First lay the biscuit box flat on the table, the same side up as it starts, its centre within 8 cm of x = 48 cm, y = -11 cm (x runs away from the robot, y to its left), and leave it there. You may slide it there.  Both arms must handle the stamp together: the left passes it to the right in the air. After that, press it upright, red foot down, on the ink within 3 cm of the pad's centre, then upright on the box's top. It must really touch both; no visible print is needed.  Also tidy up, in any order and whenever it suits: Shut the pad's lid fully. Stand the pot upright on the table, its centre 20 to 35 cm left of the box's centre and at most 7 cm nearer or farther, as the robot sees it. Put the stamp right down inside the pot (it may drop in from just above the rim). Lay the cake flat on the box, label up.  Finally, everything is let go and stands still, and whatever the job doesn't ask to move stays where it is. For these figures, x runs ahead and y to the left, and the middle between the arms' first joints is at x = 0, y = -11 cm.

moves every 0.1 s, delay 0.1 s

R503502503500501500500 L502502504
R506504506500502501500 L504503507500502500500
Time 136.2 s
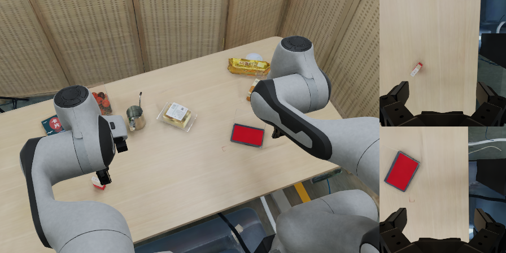C558 R562731400500600496528496404085e596642290 L441727361500600499532499405085e477643250

R516510516501506502500 L510509519500505500500
R525517525501509504500 L516514531500507500500
R532523531500511504500 L521520540499509500500
R536528533499512504500 L523523545498510499500
R536529533499511504500 L524525547497510498500
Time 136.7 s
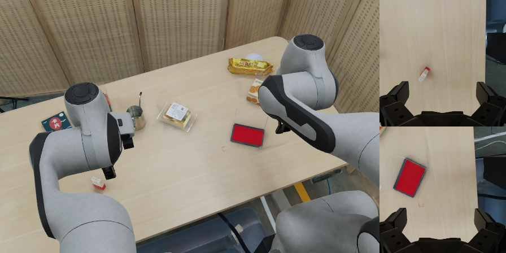C558 R569734407494600499518500402085e596641294 L445730369497600502524502403085e475641255

R535529534499510504500 L523525548497510497500
R534527534499510504500 L523524548497510497500
R533525535499510505500 L523523548498510497500
R532524536499511505500 L523523548498510498500
R532524537499511506500 L524522547498510498500
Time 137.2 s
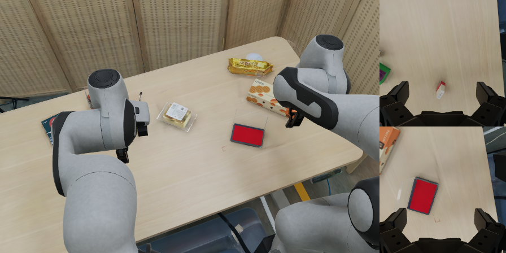C558 R581743418489599502503502400085e594637306 L453737385498600501512501401085e471636272

R532524537499511506500 L524523547498510498500
R532525537499511506500 L524523547498510498500
R532525537499511505500 L523523547499510498500
R533526537499510505500 L523524547499511498500
R533526537499510505500 L523524547499511498500
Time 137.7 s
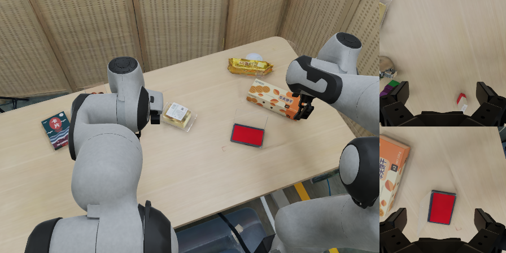C558 R592750430483598504488502401085e593636321 L461744400498600501500501400085e468635289

R534526537500510505500 L523524547498511498500
R534526537500511505500 L522524547498510499500
R535527537500511505500 L522524548499510499500
R535527537500511505500 L521525548499511500500
R535527538500510504500 L520525548499511500500
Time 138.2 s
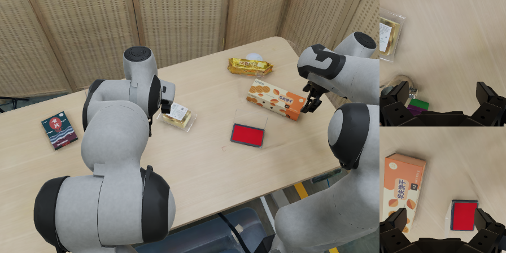C558 R604757442476597509473502404085e591637338 L470750414501600501488501401085e467638305

R533527536500509504500 L519525548499511501500
R531527533500509503500 L519525549499511501500
R526528528500508503500 L519525549500511501500
R522527524500507503500 L519526549500511501500
R517526519500507503500 L519526548500511502500
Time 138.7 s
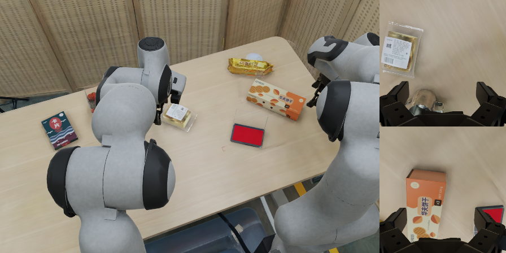C558 R614765452473596512461501408085e591641352 L478757429501600500476501403085e467644321

R514525516500506503500 L520525548500512502500
R510523512501505503500 L520527547499512501500
R508521510501505503500 L519529546499512501500
R506519508501504502500 L516533540499511501500
R504517507501504502500 L513536535498510502500
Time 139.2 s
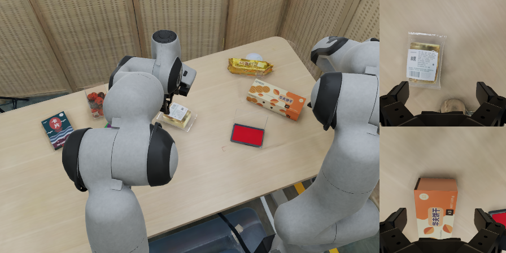C558 R617772455471595514454499411085e591645360 L486765444502600502464502407085e468653335

R503515506501503502500 L509536527498507502500
R502514505 L506534521498504502500
R503511504 L503525514499503501500
R503509504 L500522510
R503507504 L499519508
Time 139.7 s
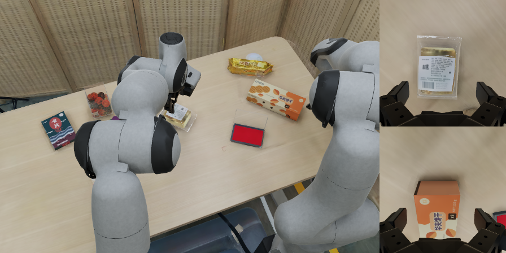C558 R617775456470594515452499412085e591646363 L489775450502600499460500409085e469661344

R502506505 L499515507
R502505504 L499516507
R502504503 L499516507
R501503502 L499516507
L498516507
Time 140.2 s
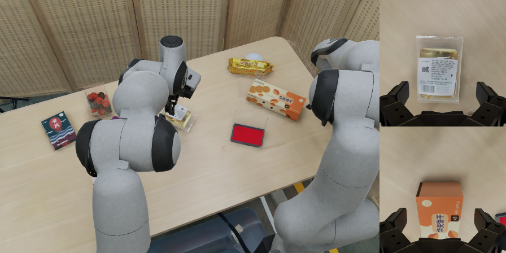C558 R618777457470594516452499412085e591647364 L489779450502600499459500409085e469663345

L498516506
L498514506
R499498499 L498513506
R500498499 L498513506
R499498499 L498511506
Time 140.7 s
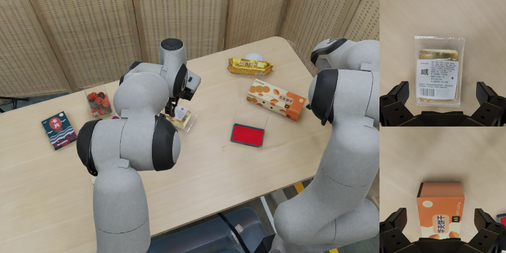C558 R618777457470594516452499412085e591647365 L489781451502600499459500409085e469665346

R499498499 L498510506
R499498499 L498508506
R499498499 L498508506
R499498499 L498507506
R499498499 L499505504
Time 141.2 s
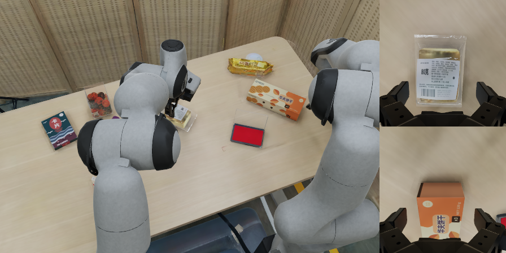C558 R618777457470594516452499412085e591647365 L488783451501600500458500409085e469666347

R499498499 L500503503
R499498499
R499498499
R499498499 L499498499
R499499498 L499498498
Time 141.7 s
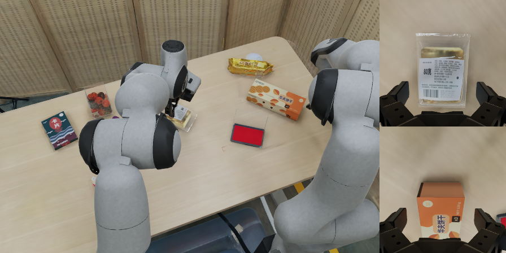C558 R618777457470594516452499412085e591647364 L489784453501600500458500409085e469667348

R499499498 L499498498
R500500498 L499498498
R500500498 L500498498
R500501498 L500498498
R500501498 L500498498
R500501498 L500498498
L500498498
L500498498
L500498498
L500499498
L500499497
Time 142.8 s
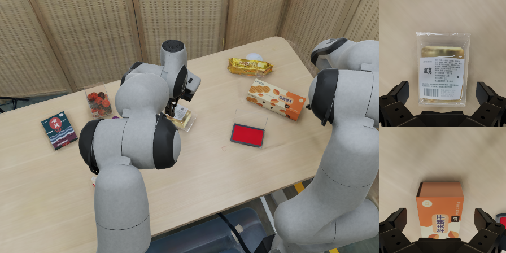C558 R617777457470594516452499412085e591647364 L488784453501600500458501409085e469667348

L500500497
L500500497
L500500497
R501506496500500500460 L499510499
R502513493500500500460 L498520501499502501500
R503525491500500500460 L498528502
R503535491501500500470 L499535504
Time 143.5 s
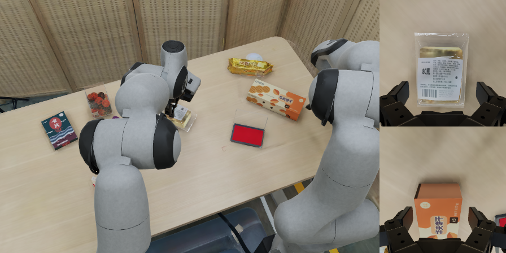C558 R617779455470594516452499412056e591647365 L488786452500600499457499410085e469667349

R503531495500500500483 L500530506
R503534499500499499495 L501529508
R502533504 L501526510
R502527507 L501520510
R502527507 L501519511
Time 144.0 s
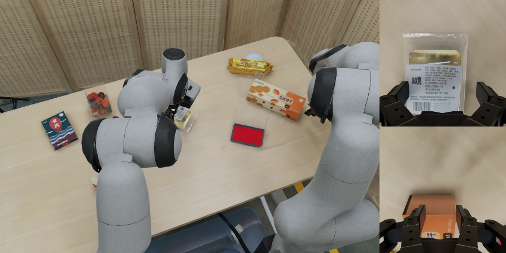C558 R617787452470594516452500412040e592649368 L488794450499600498457498410085e469671351

R502526508 L500519511
R503522509 L500518510
R503521510 L500519510
R504520511 L500518511
R504519511 L501517511
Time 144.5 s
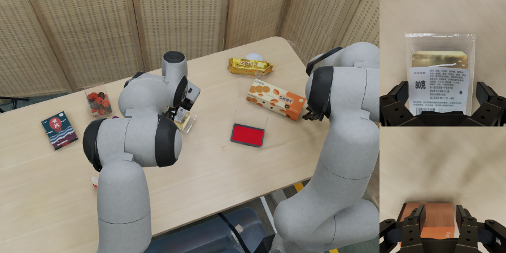C558 R617792451470594516452499412040e592651371 L488797450499600498457498410085e469672352

R504519511 L501517511
R503520511 L501516512
R503517511 L501514512
R503517511 L501512513
R503517511 L501510513
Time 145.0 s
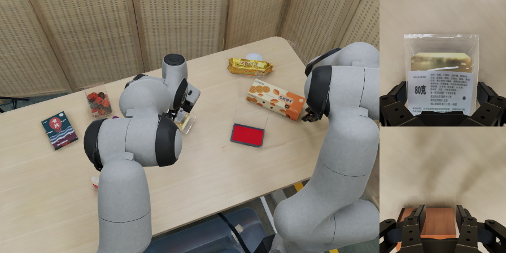C558 R617795451470594516452499412040e592653373 L488799450499600498456498410085e469673353

R503515510 L501509513
R503513510 L501509513
R504512510 L501509513
R504510510 L501509511
R503510510 L501507508501500499460
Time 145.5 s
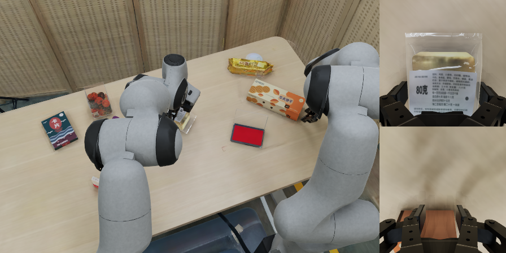C558 R617796452470594516452499412040e592654374 L488800452499600499456499410085e469674353

R503510510 L500504505501500499460
R503510509 L500501503501500500460
R502508506 L500500500500500500460
R502505504 L500500499500500500460
L500500499500500500460
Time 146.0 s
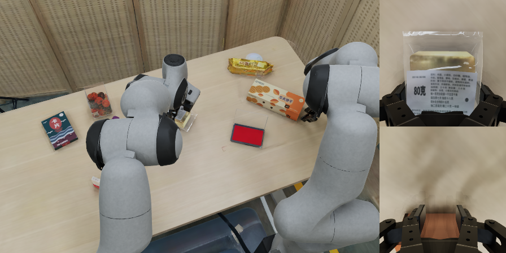C558 R618800454470594516452500412040e593656376 L488801453500600500456500410078e469676355

R500498500
R499496499
R499496498
R499496498
R499496498
R499496498
R499496498
R499497498
R499497498
R499498497
